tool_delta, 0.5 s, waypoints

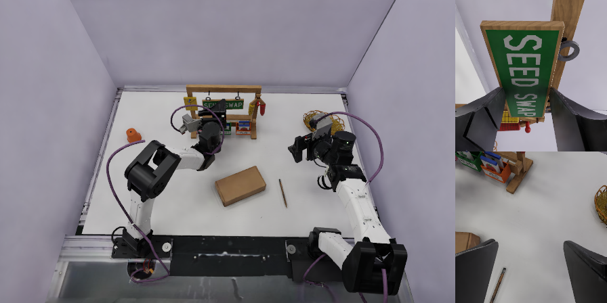R 268 773 477, -39 42 82, 90 0 43, 78. L -17 777 644, -3 -1 100, -1 -100 -1, 55. Camera 974, 1 87 50, 100 -1 0

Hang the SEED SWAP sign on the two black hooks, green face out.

R500500500500500500501 L497497502501496502487
